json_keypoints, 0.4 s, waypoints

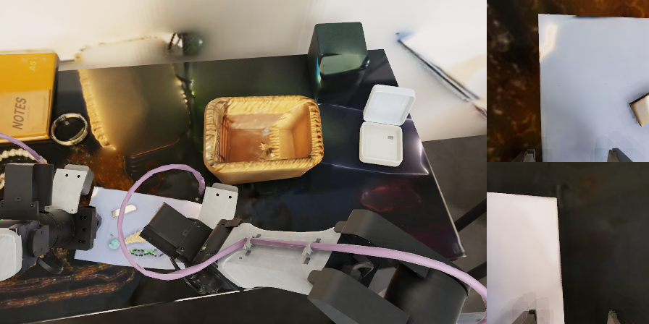R 256 -27 24, 50 -1 -87, -24 -96 -13, 30. L 305 179 20, 41 -25 -88, -26 -95 15, 31. Camera -13 -18 834, 44 -10 -89, -12 -99 5
{"right": {"points": [196.2, -25.2, 128.1, 261.6, -2.8, 27.0, 249.5, -50.5, 20.8]}, "left": {"points": [255.1, 208.8, 125.3, 298.0, 154.3, 24.0, 311.0, 202.9, 16.2]}}

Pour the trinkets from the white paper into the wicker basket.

{"right": {"points": [197.0, -29.7, 118.4, 259.6, -5.2, 16.0, 248.2, -53.0, 9.6]}, "left": {"points": [257.5, 209.9, 118.0, 300.6, 158.7, 15.4, 312.9, 206.4, 8.7]}}
